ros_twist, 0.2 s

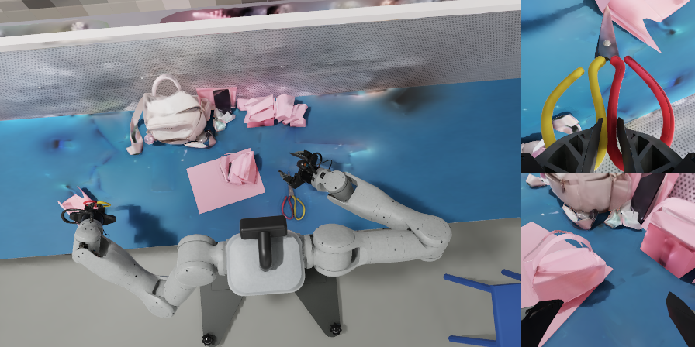R 338 -106 193, 52 62 -59, 76 -65 0, 82. L 233 608 201, 63 21 -75, 13 92 36, 15. Camera -6 -7 1615, 21 0 -98, -8 -100 -2

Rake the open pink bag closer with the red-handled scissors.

right_twist: {linear: {x: 0.000, y: 0.000, z: 0.000}, angular: {x: 0.00, y: 0.00, z: 0.00}}
right_gripper: {position: 0.082}
left_twist: {linear: {x: 0.001, y: -0.046, z: -0.003}, angular: {x: -0.01, y: 0.05, z: -0.07}}
left_gripper: {position: 0.000}
